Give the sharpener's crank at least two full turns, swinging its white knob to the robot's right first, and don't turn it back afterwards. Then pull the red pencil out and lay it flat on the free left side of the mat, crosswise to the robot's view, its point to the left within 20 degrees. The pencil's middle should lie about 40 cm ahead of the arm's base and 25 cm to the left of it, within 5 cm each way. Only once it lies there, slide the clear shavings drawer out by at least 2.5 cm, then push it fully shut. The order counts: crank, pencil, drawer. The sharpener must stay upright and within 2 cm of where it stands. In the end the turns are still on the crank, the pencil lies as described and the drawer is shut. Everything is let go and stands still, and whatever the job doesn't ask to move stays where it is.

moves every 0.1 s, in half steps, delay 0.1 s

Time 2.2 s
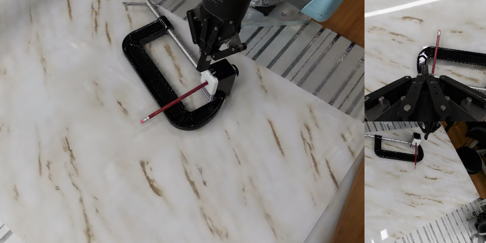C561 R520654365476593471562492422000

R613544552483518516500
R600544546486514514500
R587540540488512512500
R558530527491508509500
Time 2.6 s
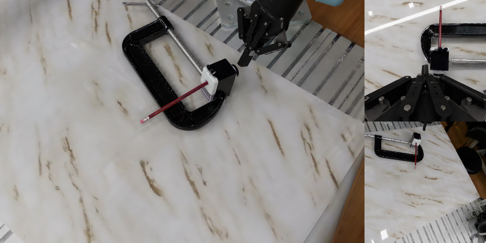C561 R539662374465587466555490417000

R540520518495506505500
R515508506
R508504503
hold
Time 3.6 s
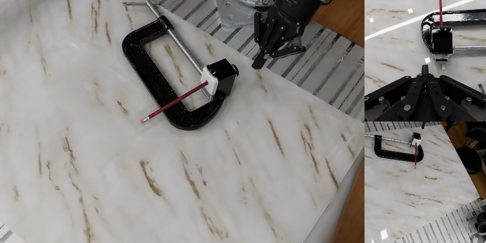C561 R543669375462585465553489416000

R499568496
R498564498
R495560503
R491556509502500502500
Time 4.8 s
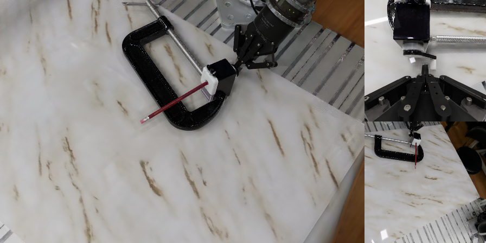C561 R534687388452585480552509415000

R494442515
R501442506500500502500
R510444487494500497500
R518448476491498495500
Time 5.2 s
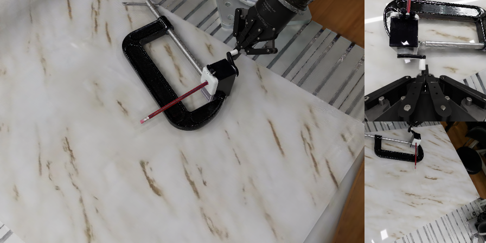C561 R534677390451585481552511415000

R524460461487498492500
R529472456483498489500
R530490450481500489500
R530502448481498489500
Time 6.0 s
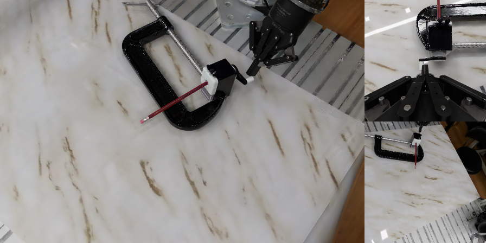C561 R543676375461585465553490416000

R496556499500500500500
R488554510504500503500
R480540527509502505500
R474528536513502508500
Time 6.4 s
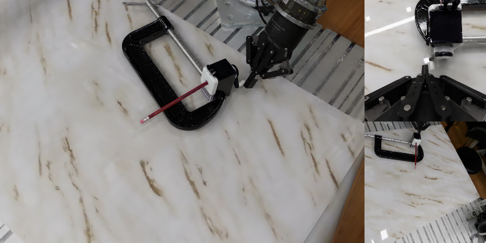C561 R541686377460585467553492416000

R471512544517502511500
R470506548519500511500
R470492548517502511500
R473482544515502508500
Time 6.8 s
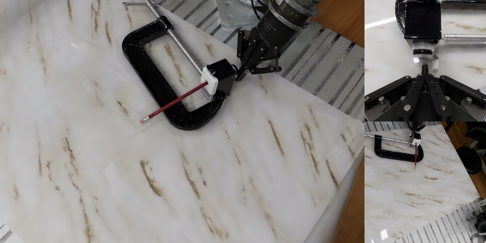C561 R536688385454586476553505415000

R479464533511502508500
R486452526509500505500
R496442510502500502500
R504442499
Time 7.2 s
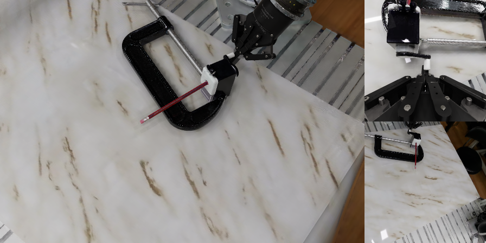C561 R533681391451585482552512415000

R513446482492500497500
R521452471489498494500
R527466460485498492500
R529476454483498489500
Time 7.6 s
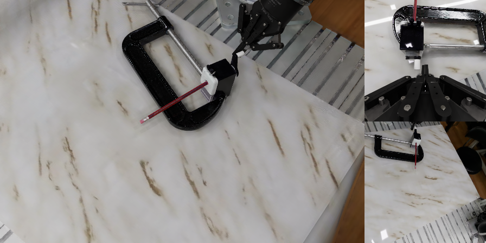C561 R537672387454586477553505415000

R530496450483500489500
R530508450481500489500
R525528455485500492500
R520538463487498492500
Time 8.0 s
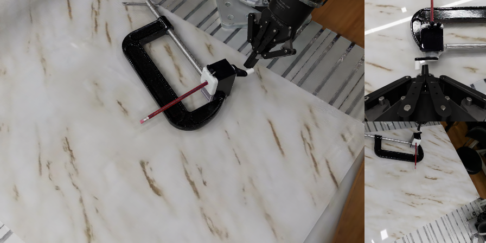C561 R542673378460585467553492415000

R510552477495498495500
R502554486
R491556505504500503500
R485552516505500505500
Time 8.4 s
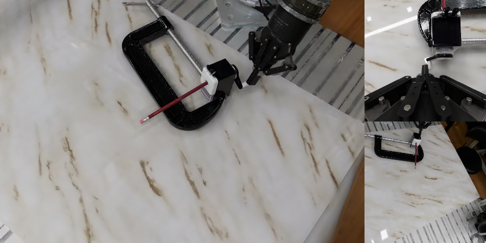C561 R543682375461585465553490416000

R477536533511502508500
R472520538513502508500
R469506546517502511500
R468500548517502511500
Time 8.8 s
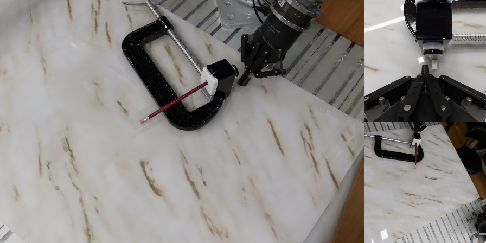C561 R538688381457586472553499415000

R472490548517502511500
R475476541513502508500
R481458529509500507500
R489448520507500505500
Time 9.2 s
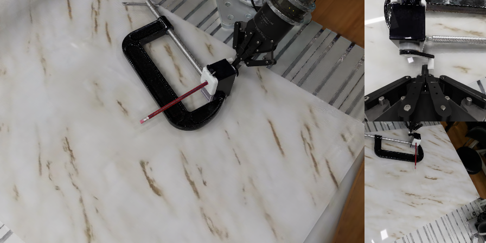C561 R534685390452585481552510415000

R495460509
R500482502
hold
hold
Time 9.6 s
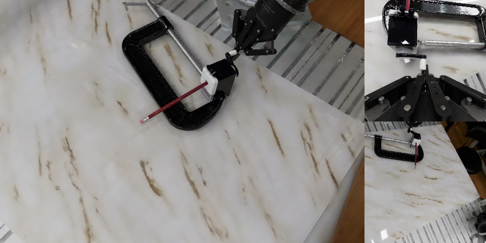C561 R533680391451585482552512415000

hold
hold
R509500505
R520500513500500498500
R526488514503500494500
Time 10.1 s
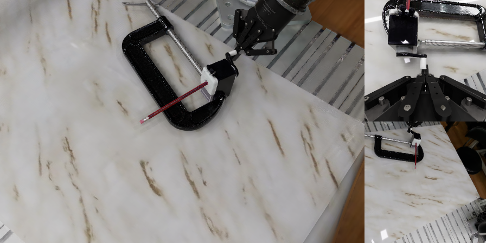C561 R535680392451585482552512415000

R524472512504500490500
R512436500506500485500
R501412492507500483500
R481404477510502477500
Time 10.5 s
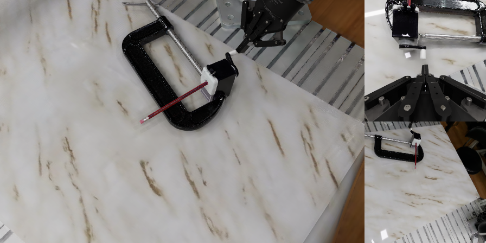C561 R537671392458590485553511416000

R474418470512502474500
R448450447515502466526
R432472431516502462526
R414494418519504456524
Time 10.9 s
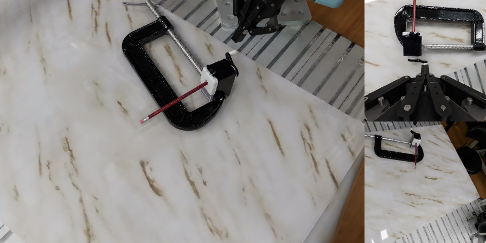C561 R529660384476597494554508416015

R412494415519504454512
R417506420517504454500
R426514428515504458500
R449540452513504466500
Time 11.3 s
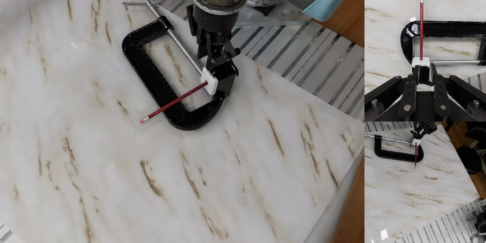C561 R515661370504600505553502415026

R465560468510504473500
R485562490506502485500
R491546495504502490500
R500522500
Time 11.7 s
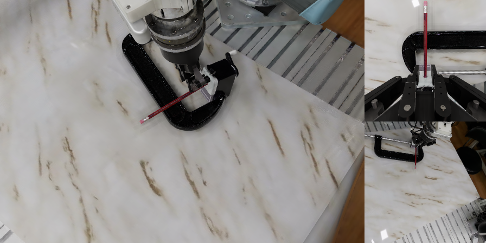C561 R510670366516598510552500414026

R500510500
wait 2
R502508500
R504514503
R506528503
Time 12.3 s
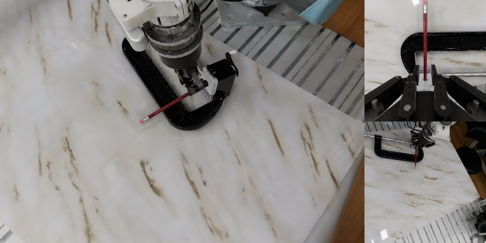C561 R510672366517598511551500414026

R508538503
R508536503
R506526503
R502512500500500500473
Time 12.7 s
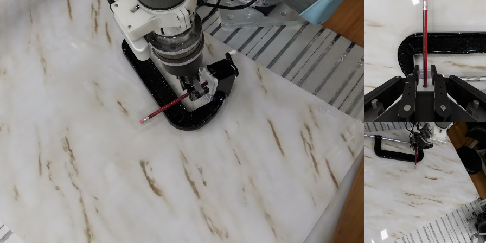C561 R511678366517598511551500414026

R500506500500500500473
R500502500500500500476
R500500500500500500491
R498496500492500511494
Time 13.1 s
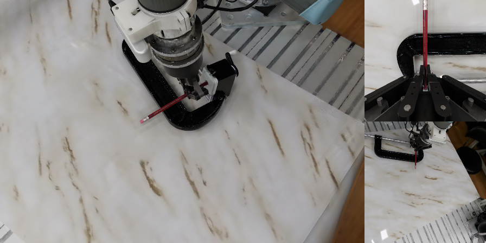C561 R511679366517598511551500414007

R496492497486500522494
R493492495489500519493
R489496492497500508493
R478502486
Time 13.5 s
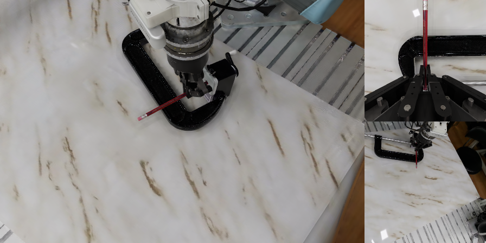C561 R510678365508600505551500414007

R469502481
R459502475
R459502475
R468502483
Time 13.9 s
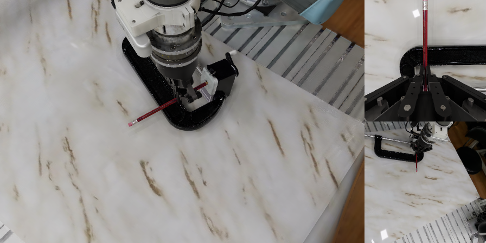C561 R504678362508600505551500414007

R478500488
R491498495
R494498497
hold
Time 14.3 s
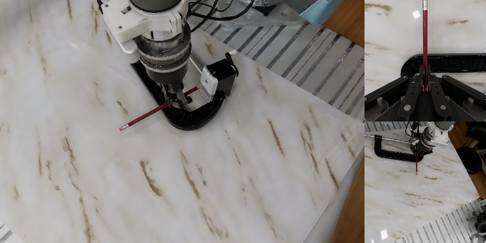C561 R501679360508600505551500414007

hold
R493496495497506504494
R487492490495512507494
R497490479495524509493
R511490471495534509494
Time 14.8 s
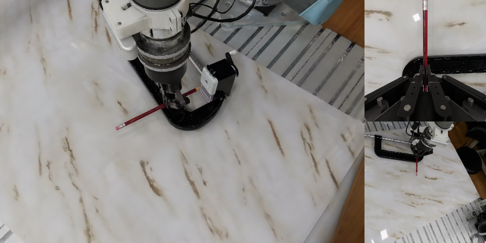C561 R500678359505600502545500411007

R547494457497546508493
R571498450499552506493
R594502444500556502493
R596502442500558500494
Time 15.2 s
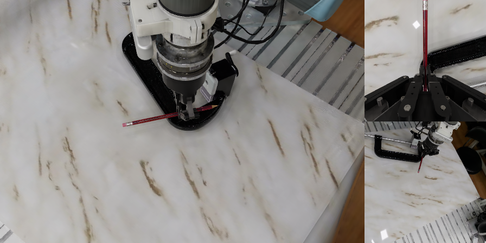C561 R511677350502600500516500401007

R599500439500560500493
R601500437500560502494
R599500439500560502493
R599500439500560502493
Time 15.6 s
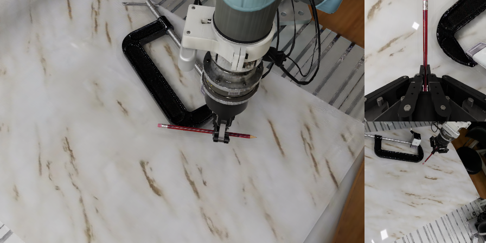C561 R529677339501600500478500402007

R594500440502558500494
R594500442502556502493
R576508455502544502494
R560516465500536502494
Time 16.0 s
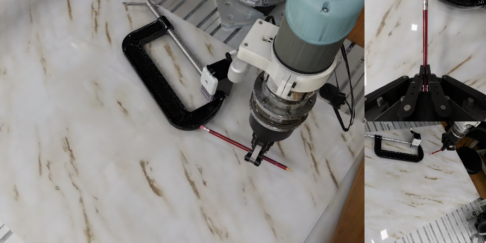C561 R546678329500600500446500416007

R530542478500518500493
R516560486500510500493
R504560499
R504542501
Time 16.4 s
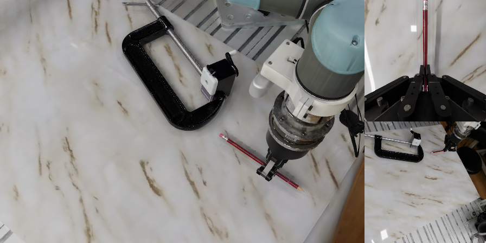C561 R550686327500600500439500421007

R500520502500500500520
R500510500500500500520
R500504500500500500520
R500502500500500500508
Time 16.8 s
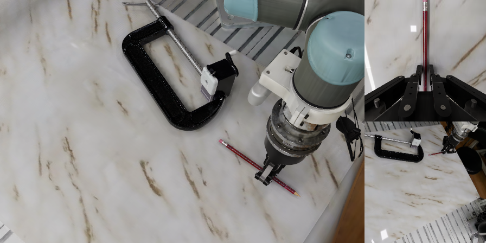C561 R550689327500600500439500421027

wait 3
R500488502
R500474500
R500438500
R500410498
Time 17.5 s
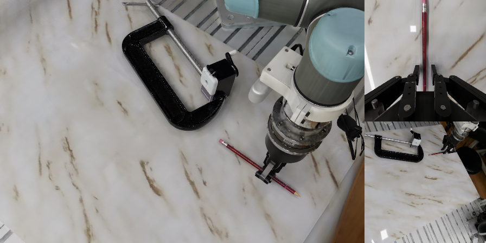C561 R550685327500600501439501421027

R500378498
R500366498
R491378503496494497500
R484400510495486495500
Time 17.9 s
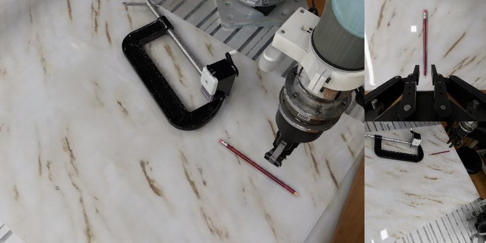C561 R550663327500600500439500421027

R464442523492470487540
R451464531489456482540
R430490544488442474540
R426498549489436470540
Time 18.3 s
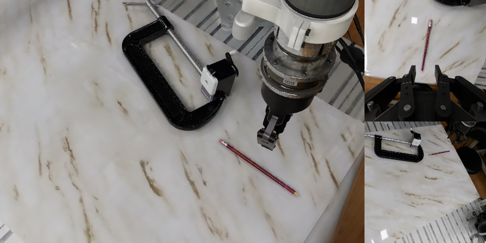C561 R541655332511599496461500408053

R419502554491432466529
R421502554493432467517
R419500552497430467505
R419502552501430466500
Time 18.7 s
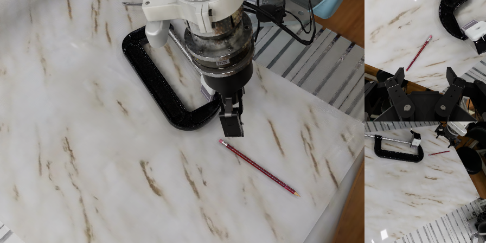C561 R527656342533594501503500400082

R419502552505432466500
R419502554509434469500
R435514551510444475500
R450526547509452479500
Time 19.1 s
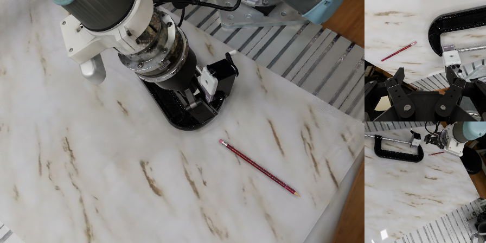C561 R513657352546586522544500410082

R485558542506472487500
R506580539503482492500
R529596537
R531592533
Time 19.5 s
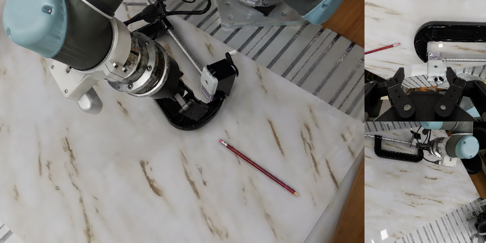C561 R513670359548582532556500417082

R527568524
R518546517
R507518505
R504508503
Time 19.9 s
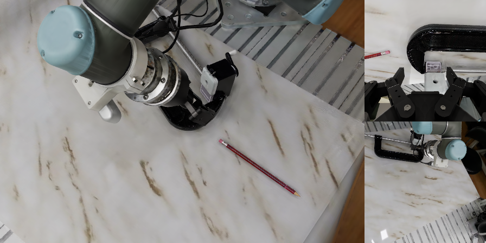C561 R517680363548582532556500417082

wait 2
R506502503
R511506506
R522522512
R528534515
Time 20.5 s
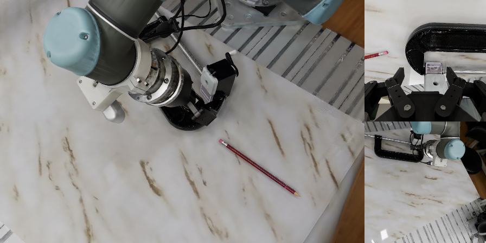C561 R518681364548582532556500417082

R526542514
R519540511
R515526508
R517514509
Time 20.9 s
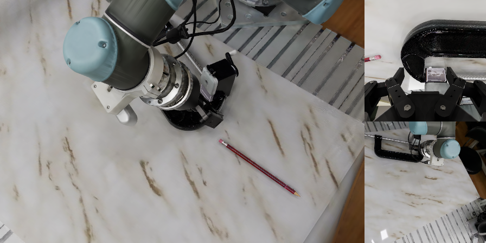C561 R522688366547582532556500417082

R512502504
R504500501
R496498501500500500486
R493496505500500500486
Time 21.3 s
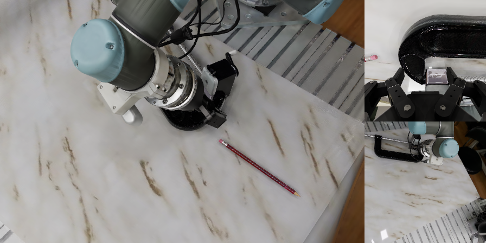C561 R523689367547582532556500417081

R493498503500500500488
R496498501500502500495
R498500500500502500495
R500500500500500500495
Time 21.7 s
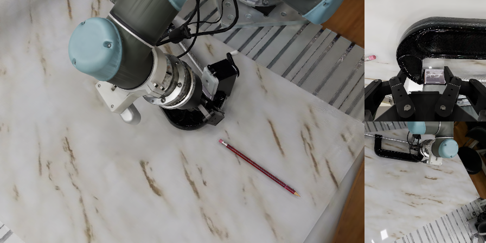C561 R522688367548582532556500417073

hold
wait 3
R498498500500496500490
R496498499502490500490
R494498497502482502490
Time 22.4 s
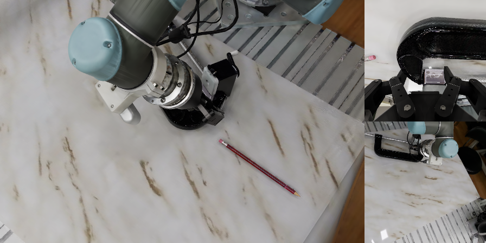C561 R522688367547582533558500418073

R492498497502476502490
R492498497502474502490
R493498495502474500490
R495500495502482500490
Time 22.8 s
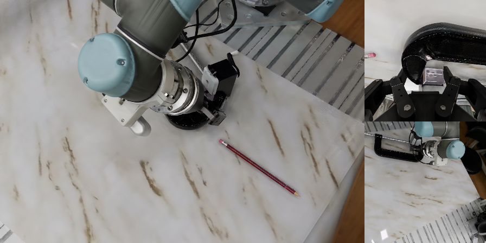C561 R521688367540582541569502428071

R494500497500486500490
hold
hold
R498500498500502500517
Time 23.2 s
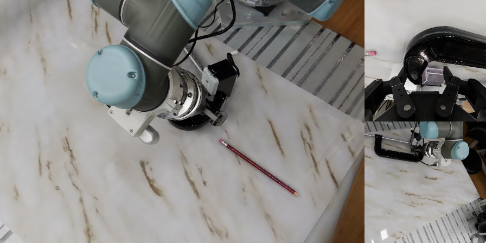C561 R521688367538582543574502432071

R498500498500502500517
R500500498500518500517
R500498498498530500506
R502498498498542498500
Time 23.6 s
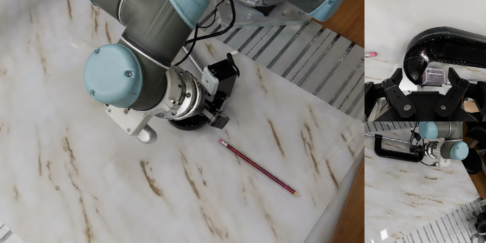C561 R521688366542582539567501426088

R504498499496542497500
R504500499498532498500
R502500500498520500500
R500500500500506500481
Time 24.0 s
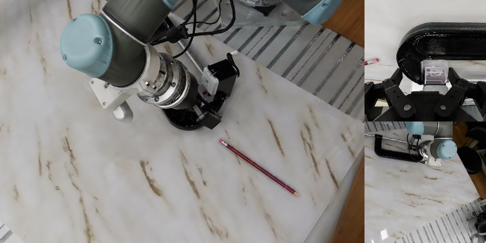C561 R521688366549582529551500414088

R500500500500504500481
R502498500500500500483
R502500500500500500493
R502500502500500500493
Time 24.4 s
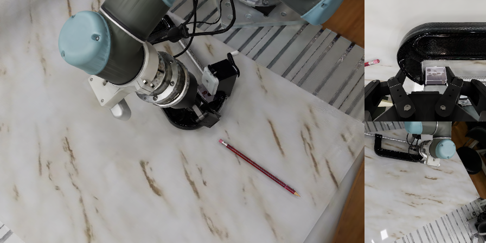C561 R521688366550582528550500413077

R502500500500500500493
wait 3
R498500500502496500490
R498500498502490500490
R496500497502484500490
R496500497500484500490
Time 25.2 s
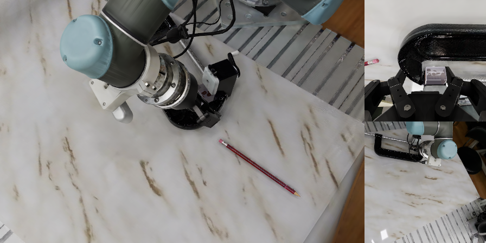C561 R521688366548582531554500416076

R494500497500484500490
R496500497500488500490
R496500497502488502490
R496500497502488502490
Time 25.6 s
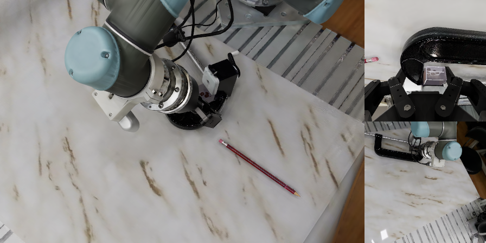C561 R520688366545582535561501421076

R494500497502484502490
R492502497500482500490
R494502497500488500490
R496502497
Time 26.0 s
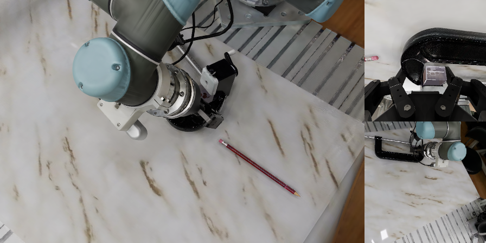C561 R519688365541582540569501427076

hold
hold
R500500500
hold
R500498500
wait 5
R500498502500500500514
R500498502500500500512
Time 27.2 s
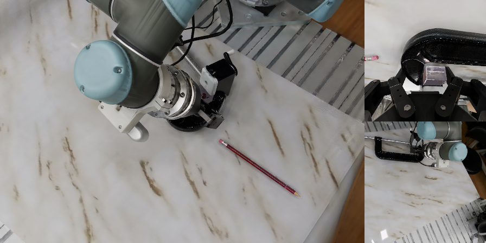C561 R519688365541582540569502427076

R498490500495504503512
R498484498491510505500
R492476489481516515500
R487476482476520523500
